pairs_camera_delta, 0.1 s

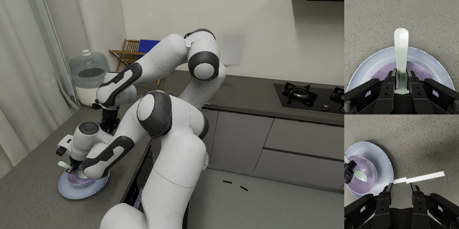R -337 106 1001, -21 92 34, 49 -20 85, 30. L -464 257 911, -48 63 61, 23 -58 78, 15. Camera 816, 0 -81 -58

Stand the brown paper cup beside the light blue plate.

R: position x=-3 y=-1 z=-6 rotation rx=-0.5 ry=-0.8 rz=+0.5 grip=-1 | L: position x=-3 y=+8 z=+4 rotation rx=-0.6 ry=-0.6 rz=+0.7 grip=-15
